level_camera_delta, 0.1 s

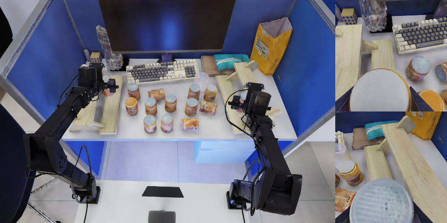R 352 716 553, 16 51 85, 98 -1 -18, 63. L -287 710 643, 6 59 81, 100 0 -7, 63. Camera 925, 1 83 56, 100 -1 0

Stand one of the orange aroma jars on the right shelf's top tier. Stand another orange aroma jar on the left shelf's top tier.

R542478511501512500459 L460482551502490500459
